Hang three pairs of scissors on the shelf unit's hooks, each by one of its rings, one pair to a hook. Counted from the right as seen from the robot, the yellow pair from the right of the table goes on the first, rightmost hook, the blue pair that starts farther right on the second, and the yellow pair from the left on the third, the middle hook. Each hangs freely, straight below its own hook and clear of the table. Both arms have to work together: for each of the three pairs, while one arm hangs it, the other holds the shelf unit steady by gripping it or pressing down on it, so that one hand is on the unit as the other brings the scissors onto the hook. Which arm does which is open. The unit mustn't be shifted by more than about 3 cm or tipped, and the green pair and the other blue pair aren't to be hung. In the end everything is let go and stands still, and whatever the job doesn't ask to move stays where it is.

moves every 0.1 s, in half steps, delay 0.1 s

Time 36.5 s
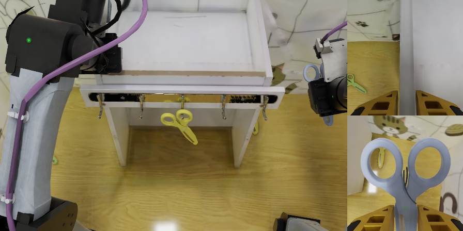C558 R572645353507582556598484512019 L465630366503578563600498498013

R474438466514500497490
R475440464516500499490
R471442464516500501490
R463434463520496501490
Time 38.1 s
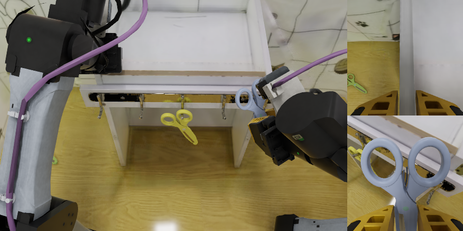C558 R535631331465562571586492550019 L465630366503578563600499498013

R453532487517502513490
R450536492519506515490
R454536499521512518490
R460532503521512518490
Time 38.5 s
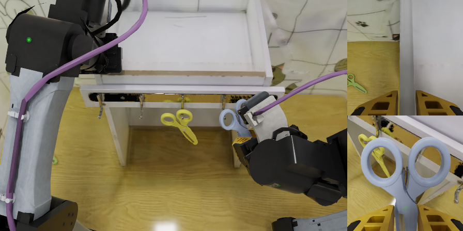C558 R528642326461559571582489555019 L465630366503578563600499498013

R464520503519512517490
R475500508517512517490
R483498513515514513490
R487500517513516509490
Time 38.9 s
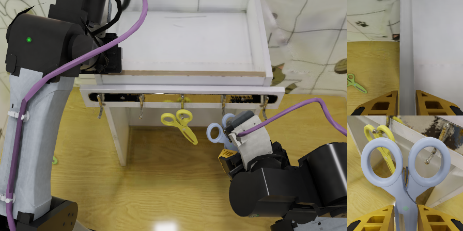C558 R524647326460554574584489553019 L465630366503578563600499498013

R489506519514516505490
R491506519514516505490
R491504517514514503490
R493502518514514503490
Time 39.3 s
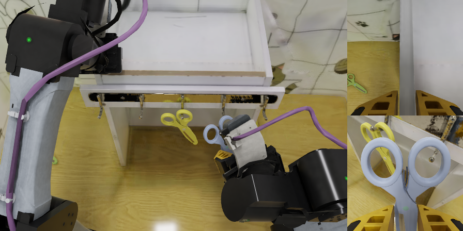C558 R523650326462553576585488551019 L465630366503578563600499498013

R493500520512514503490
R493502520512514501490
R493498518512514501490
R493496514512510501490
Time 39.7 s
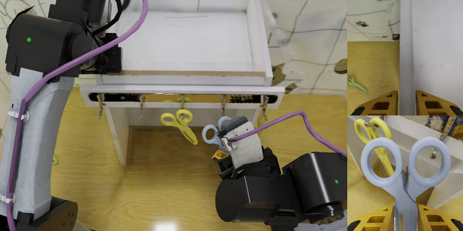C558 R523652328465552578587487548019 L465630366503578563600499498013

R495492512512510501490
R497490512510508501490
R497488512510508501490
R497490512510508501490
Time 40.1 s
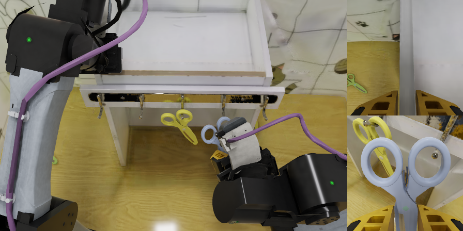C558 R522653328466551579588487547018 L465630366503578563600499498013

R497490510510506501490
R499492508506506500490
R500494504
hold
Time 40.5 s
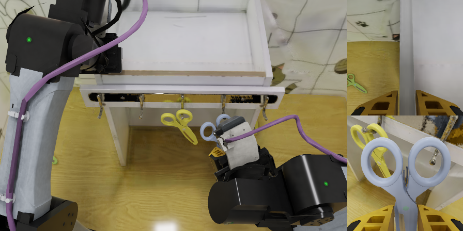C558 R522652329468548582589485543018 L465630366503578563600499498013

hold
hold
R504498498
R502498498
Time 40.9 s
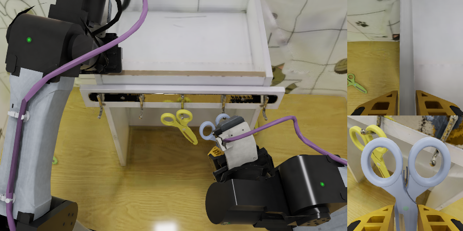C558 R522652329469548582589485543018 L465630366503578563600499498013

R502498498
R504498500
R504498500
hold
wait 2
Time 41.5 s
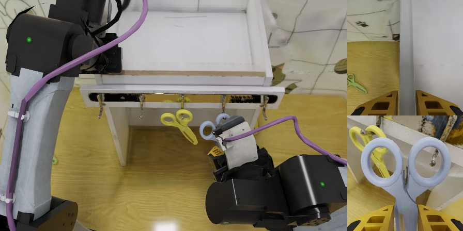C558 R522652329468548582589486543018 L465630366502578563600499498013

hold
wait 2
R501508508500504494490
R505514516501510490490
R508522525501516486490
